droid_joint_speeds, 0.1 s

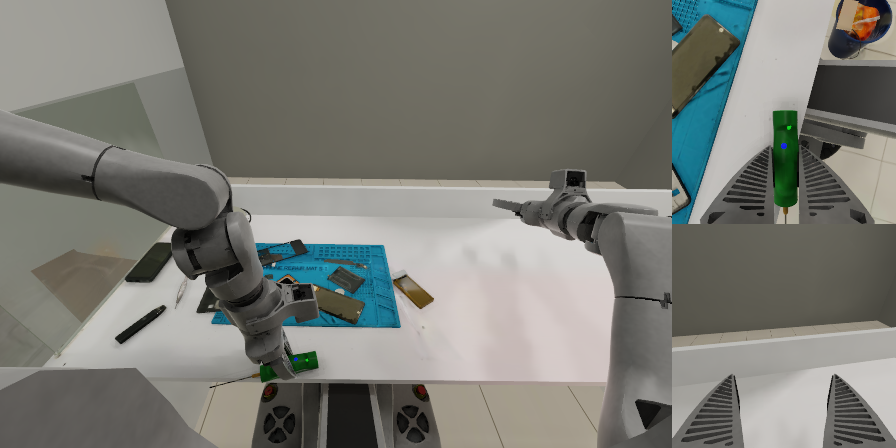R joints -79 -12 25 -118 5 -63 12, 402 -486 176, 89 -19 -43, -21 -98 0, 119. L joints -17 56 125 -140 -93 59 18, 39 123 28, 4 -15 -99, -97 -25 0, 31. Base. Camera -235 26 581, 81 0 -59, 0 -100 0

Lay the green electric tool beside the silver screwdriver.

[0.00, 0.00, 0.00, 0.00, 0.00, 0.00, 0.00, 0.01, -0.28, 0.30, -0.01, -0.22, 1.08, 0.25, -1.31, 0.78, 0.000, 0.000, 0.00]
